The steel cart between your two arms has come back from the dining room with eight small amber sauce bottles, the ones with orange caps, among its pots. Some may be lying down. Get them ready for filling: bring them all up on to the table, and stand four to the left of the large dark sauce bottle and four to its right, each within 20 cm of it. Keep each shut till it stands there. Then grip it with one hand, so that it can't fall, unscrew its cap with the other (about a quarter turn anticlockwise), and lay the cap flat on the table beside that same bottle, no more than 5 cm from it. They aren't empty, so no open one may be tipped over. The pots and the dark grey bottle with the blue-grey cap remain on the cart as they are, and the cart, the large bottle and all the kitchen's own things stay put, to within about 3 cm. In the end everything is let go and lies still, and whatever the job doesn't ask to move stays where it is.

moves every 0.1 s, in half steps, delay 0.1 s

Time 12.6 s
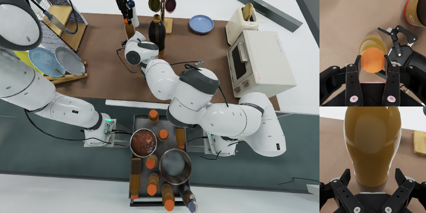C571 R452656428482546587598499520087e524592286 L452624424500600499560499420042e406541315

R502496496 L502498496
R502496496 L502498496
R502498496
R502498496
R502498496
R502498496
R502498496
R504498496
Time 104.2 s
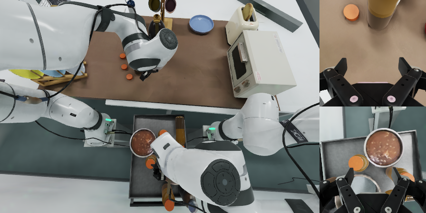C571 R494636234466594504509499600076e628543248 L483651356470589533570497572087e409537282

R562528341497486446500 L576504597531584527500
R556538336495490448500e376460527 L576506599534584521500
R547546332495492450500e347456534 L577510601536586518500
R533556346494496458500 L572512599537586512500
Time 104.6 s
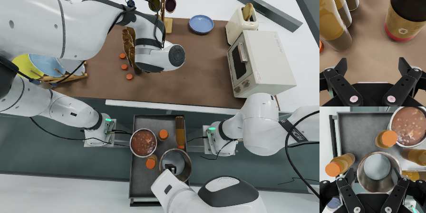C571 R506637209486599502501498600076e622542248 L493649372477577560593499536087e413538292

R520564359497498468500 L568518596537586508500
R506558397498500476500 L554524573529570505500
R495550430498502484500 L539526550520552500500
R483536468497502488500 L528522521510532497500
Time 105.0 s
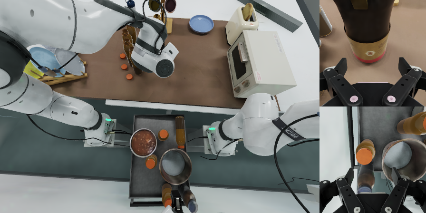C571 R512643189497600501498498600076e610538250 L500650387499563578600502499087e414539298

R475526490497502492500 L522518502504518496500
R474522503 L517514490499510494500
R475520507 L515512488499508494500
R477520508 L515512488499508494500
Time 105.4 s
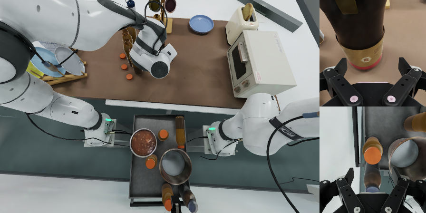C571 R512643187499600500498500600076e604537251 L501651389503562579600503494087e414539300

R479520508 L513512489499506494500
R482520506 L509512491498504496500
R488518501 L505510493
R494514499 L504508496
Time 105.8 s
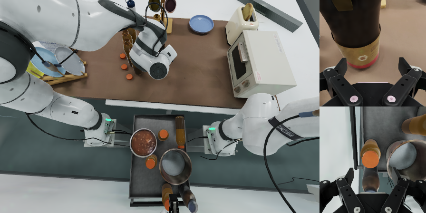C571 R509645188499600501499499600076e602537252 L503651387506562578600501491087e414539301

R500508496 L502504498
R502504498
hold
R502498502
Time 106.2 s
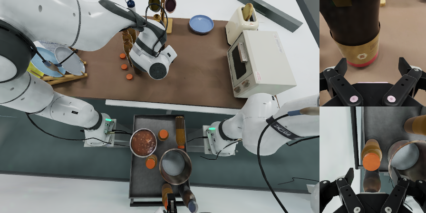C571 R509646188501600499499501600076e598537253 L503652387507562578600501491087e414539301

R502496504
R502496504
R501496506
R501496506
R501496506
R501496506
R501496506
R501506506
R501516506
R498542504
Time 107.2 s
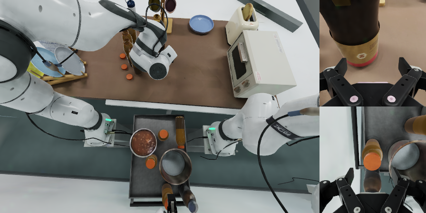C571 R509646187501600500499500600076e598537253 L503652387507562578600501491087e414539301

R498564500
R502572498
R503570492496502496500
R503552488493500493500
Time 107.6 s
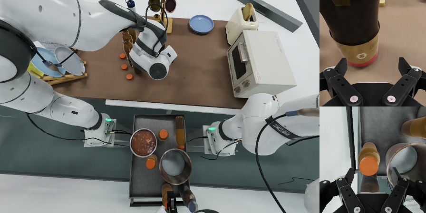C571 R508652189497600503500497600076e596537253 L503652387507562578600501491087e414539301

R503536486493500493500
R503524486493500493500
R503520486493500495500
R505516487493500495460
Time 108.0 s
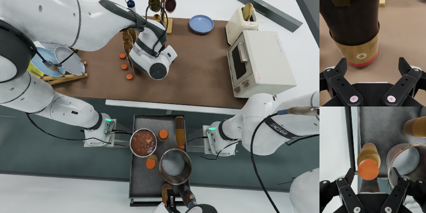C571 R508655189497600503500497600076e593537255 L503652387507562578600500491087e414539301

R505516487493500495460
R505516489495500494460
R503514492495500494460
R502510496498500496460
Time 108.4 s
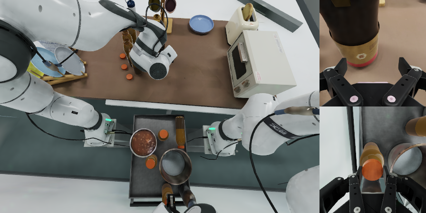C571 R508655188498600501500499600042e592537255 L503652387507562578600500491087e414539301

R504510498498500496460
R506510497498500496460
R506510497498500496460
R506510497
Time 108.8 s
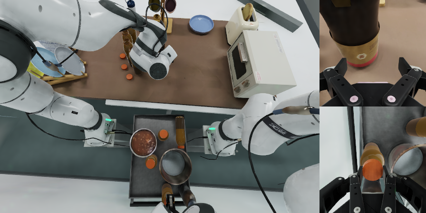C571 R508655188498600501500499600042e591537255 L503652387507562578600501491087e414539301

R506510497
R508510497
R508510497
R508496497
R508480497
R508438497
R508394497
R504340500
R502296500502496504490
R508284503503496508490
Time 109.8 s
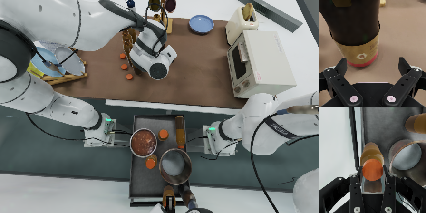C571 R507643188504600499502501600042e596537254 L503652387506562578600500491087e414539301

R517290508503498510490
R529330531501504508490
R538366554499508506490
R550410597498518504490
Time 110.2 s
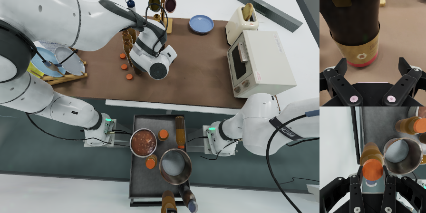C571 R507620191502600501506498600042e607538252 L503652387506562578600500491087e414539301

R560438631496526504490
R570458658497534506490
R578468673497538508490
R586470676497538510490
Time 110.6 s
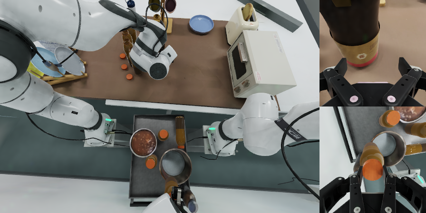C571 R511616213505600502523497597042e619540251 L503652387507562578600500491087e414539301

R590472674495538511490
R590472670495538511490
R587474666493538511490e633580460
R581474669495538513490e612580452
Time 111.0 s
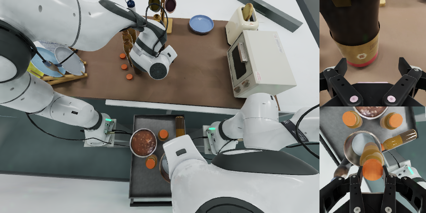C571 R519615240505600502545496589042e634545249 L503652387506562578600500491087e414539301

R578476671497538512490
R576476673499538512490
R574478669499538510490
R569478668499536510490
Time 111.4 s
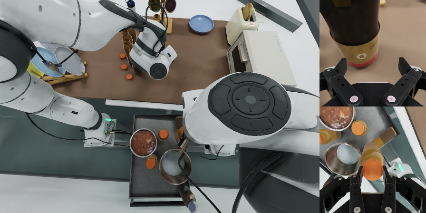C571 R527615268504600501565496576042e640550244 L503652387507562578600500491087e414539301

R563480664497536508490
R557480663497536508490
R549480664497536508490e468498465
R537482665499536510490e450482481
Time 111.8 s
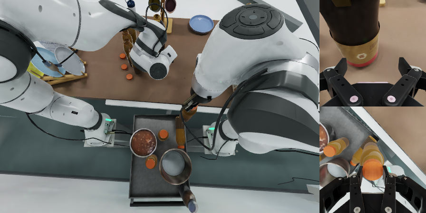C571 R535615296503600501581497558042e637550240 L503652387507562578600501491087e414539301

R527484668499536508490
R517486671499536506490
R510482674496536504490
R500478677494538505490
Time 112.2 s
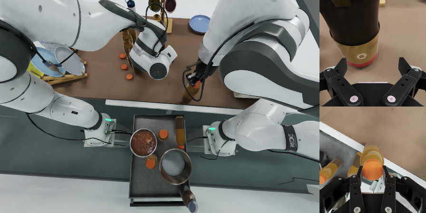C571 R541616322501600502592498539042e627546241 L503652387506562578600501491087e414539301

R494476682494540505490
R489474686496542502490
R487474688496542502490
R483474689496542502490
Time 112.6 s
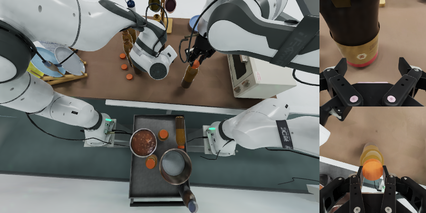C571 R542617349501600501598499517042e613538254 L503652387507562578600501491087e414539301

R483474691498544502490
R483472693498544502490
R484470695500544502490
R484470695500544502490 L514500503502500500500
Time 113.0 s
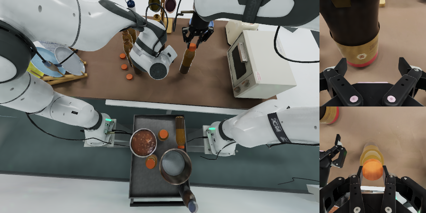C571 R541618377501600500600499494042e600536274 L503652387507562578600501491087e414539301

R484468697500544502490 L529500505504500500500
R485468692500542502490 L576502514508500497500
R485466688498542504490 L617506520510500497500
R484470658496536504490 L659520538512502495500
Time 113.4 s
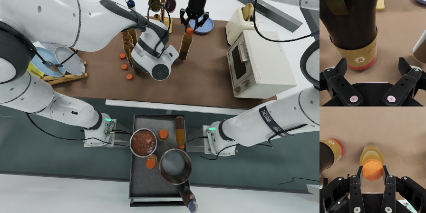C571 R541619405502600501596498471042e589540295 L507648388505558582600502492087e417541304

R481476633497530506490 L683536558512502495500
R479486591497520506490 L669556595509500493500
R478492561499512506490 L646568628509498493500
R479492530499506508490 L602576656509498493500
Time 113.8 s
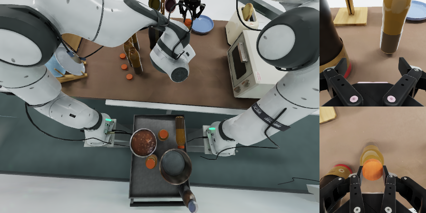C571 R541624423504600500591497459042e583548311 L529645395507550586600502491087e425549318

R481490514499502508490 L572572670510498495500
R484476504499502510490 L546562654508500497500
R488474499499500508490 L536548635
R488474497499500508490 L535538603
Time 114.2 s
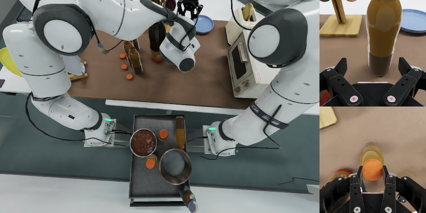C571 R541626425504600500591497458042e581550314 L535650418505546589600501494087e432559331

R486474497499500508490 L534534581
R486474497499500508490 L530534553500506500500
R486474497499500508490 L525538532500506500500
R488474497499500506490 L522542520500506500500
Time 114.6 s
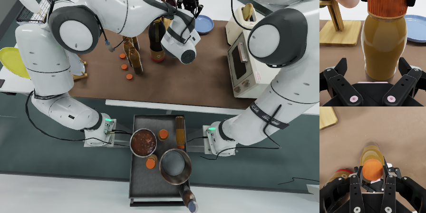C571 R540626425502600500590498457042e581550314 L537649426505545589600500495087e434563335

R492476497 L520542514500506500500
R496480496 L517542512500506500500
R498486496 L517542512500506500500
R500494498 L513540513
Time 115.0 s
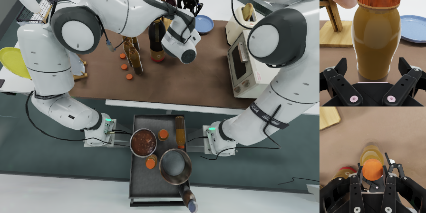C571 R539623425500600499590500457042e581550314 L538651426506545589600501493087e435565336

L511532509
L507516505
L504502502
L502492498
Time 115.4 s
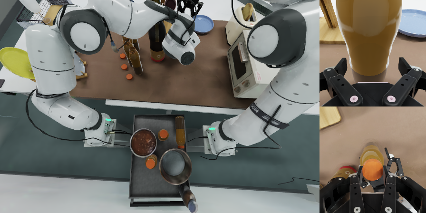C571 R539623425500600499591500458042e581550314 L539656428507546589600501492087e436568338

L498488496
L496490496
L494492497
L494494497
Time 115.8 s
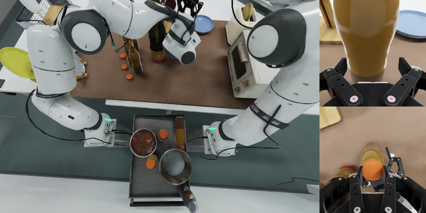C571 R539623425500600499591499458042e581550314 L540655428507546589600500492087e436568338

L494494497
L494494497
L494494497
L494496497
L494498497
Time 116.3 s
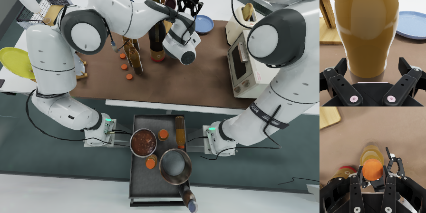C571 R539623425500600499591499458042e581550314 L540655428507545589600500492087e436568338

L494500497
L494502497
L496502498
hold
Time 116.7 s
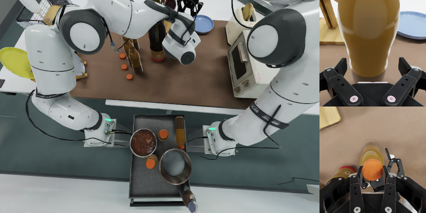C571 R539623425500600499591499458042e581550314 L539655427507545589600500492087e436567337

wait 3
R500504498
R500508498502500498490
R500514498
R500520498501500494490
R500520500503500494490
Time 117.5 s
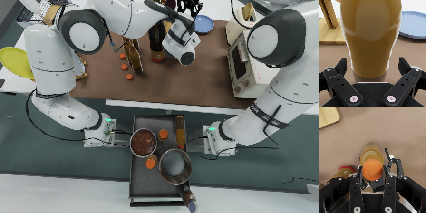C571 R539624425501600498591499458042e581550314 L539655427507545589600500492087e436567337

R500518502505500493490
R503514506505500493490
R505508506505500493490
R507504505505502493490
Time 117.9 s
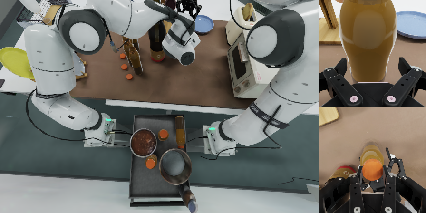C571 R538626424501600498591498458042e580550314 L539655427507545589600500492087e436567337

R507504505505502493490
R507504505505502493490
R506504503503502494490
R504504502502502496518
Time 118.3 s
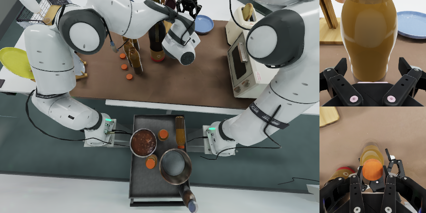C571 R538626425503600500591497458042e580550314 L539655427507545589600500492087e436567337

R504504500502502498518
R504504500500500498518
R504504500500500500512
hold
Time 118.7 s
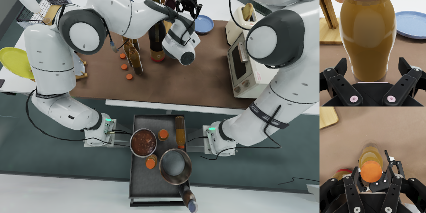C571 R539627425504600500591496458060e580550314 L539655427507545589600500492087e436567337

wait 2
R498498496
R498498496
R498498498
R498498498
R498498496500500500460 L500500500498500500460
R498498496500500500460 L500500500498500500460
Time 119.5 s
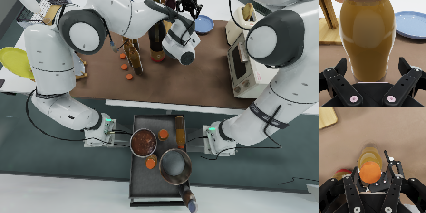C571 R539627425504600500591496458058e580550314 L539655428507545589600500492085e436567337

R498498498500500500460 L500500500498500500460
R500498498500500500460 L500502500498500500460
R498498496498500502460 L502502498500500500460
R498498496498500502460 L502502498500500500460
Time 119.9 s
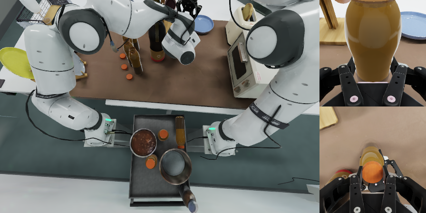C571 R539627425504600501591496458042e580550314 L539654428507545589600500492060e436567337

R498498496 L502502498500500500460
R498498496
R498498496
R498498496
R498498496
R498496496498484502490
R498496496498468502490 L502504498
R498496496500438502490 L500504498
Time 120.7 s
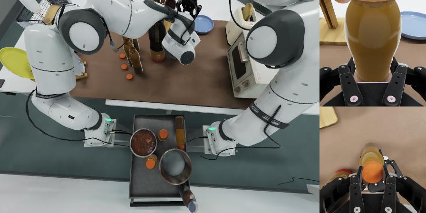C571 R539627425504600501593496463042e580550314 L539654428507545589600500492060e436567337

R498496498500416502490 L500504498
R498496498500394502490 L500504500
R498496500502382500490 L498504500
R498496500504376500490 L498504500
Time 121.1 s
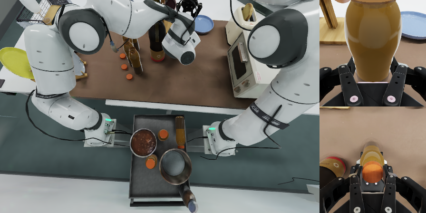C571 R539627425502600501600498509042e581550314 L539654427507545589600500492060e436567337

R498496500504376500490 L498504502
R500496500506382499490 L500504502
R500496500506388497490 L500504502
R502498500506400497490 L500504502
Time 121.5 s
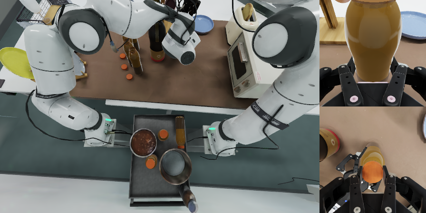C571 R539627425499600502577499564042e583549313 L539654427507546589600500492060e436567337

R502498500506408497490 L500504502
R502502502504416496490 L500504502
R504506502504420496490 L500504502
R504506502504426496490 L500504502
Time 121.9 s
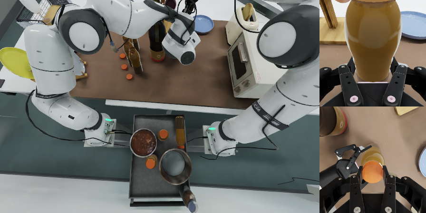C571 R538625425497600503541499591042e584548312 L539655427507546589600500492060e436567337

R504506504504430496490 L500504502
R504500504504448498490 L500504502
R504494504504464498490 L500504502
R504486504504480498490
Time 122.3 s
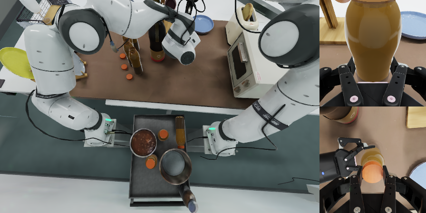C571 R538625425497600502514498599042e585548312 L539655427507545589600500492060e436567337

R504480504504488498490
R504474504502492496490
R504470504502494496490
R507478505500496496490
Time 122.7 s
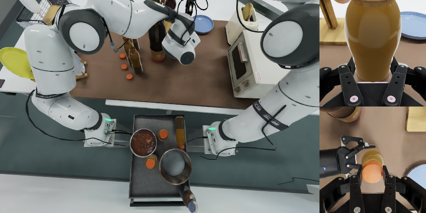C571 R537622424496600503510497599042e585547311 L539655428508545589600500492060e436567337

R511486511
R513494513
R514498515
R514498515
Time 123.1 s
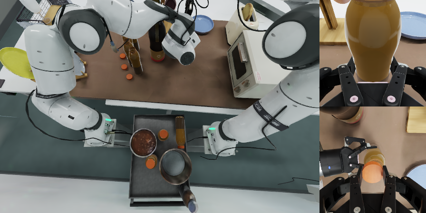C571 R537620423496600503510497599042e586546310 L539655428508545589600500492060e436567337

R514500515
R510502515
R503504514
R499506512
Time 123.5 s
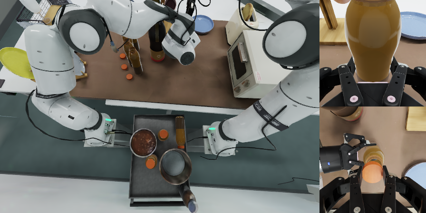C571 R539619424497600503509497600042e586547310 L539655428508545589600500492060e436567337

R497508508
R497506506
R498502502
hold
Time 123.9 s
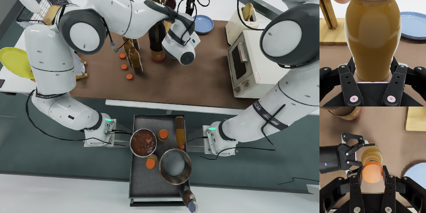C571 R539620425498600503509497600042e585548312 L539655428507545589600500492060e436567337

hold
R502498498
hold
hold
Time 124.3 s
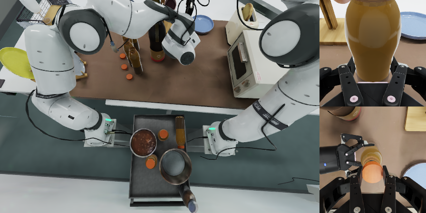C571 R539620426498600503509497600042e585548312 L539655428507545589600500492060e436567337

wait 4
R512500501 L500504498498500500528
R525498506 L500504498498500500528
R556498520498500502490 L498504484498500500528
R584498532 L497498470498500500520
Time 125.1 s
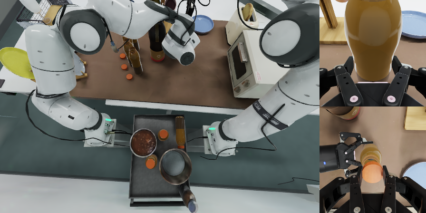C571 R541620426498600503509497600042e586548312 L539658427507546588600500492081e436568338

R594506539 L495478430500504500507
R590514539496498504490 L491462394500506500500
R559542530495498507490 L481450351496514500500
R530570523495498509490 L466436325494522503500
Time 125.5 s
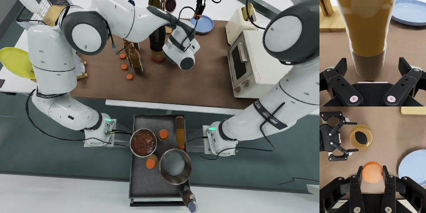C571 R558621431499600502509498600042e589548314 L541663416510550586599499489088e436565335

R504614516495498511490 L436426326494528503500
R489648511495498511490 L407426335492532505500
R484672506495498511490 L358432370491532507500
R486682501497500510490 L323440397491532507500
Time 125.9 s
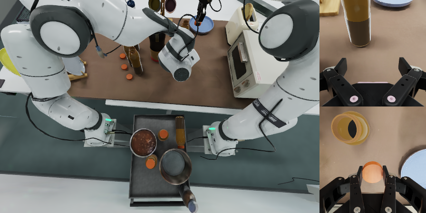C571 R559639433497600499508501600042e589552319 L538659391524556579596498472088e429553324

R484674498499500510490 L302446434493526509500
R481662494499500510490 L298450454497524508500
R481628492501500508490 L334454473503518508500
R479600494501500508490 L371458479505514506500
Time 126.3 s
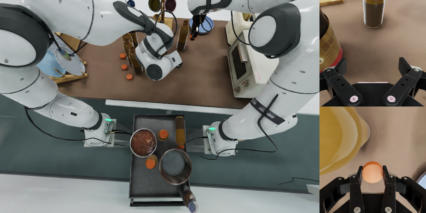C571 R558664433496600497508503600042e588557325 L515657383533563570591497459088e416542309

R481566496503500508490 L420462484508508503500
R484546498503502508490 L455466489508504501500
R486526497503502506490 L473468493508502501500
R488514497503502506490 L479470496508502501500
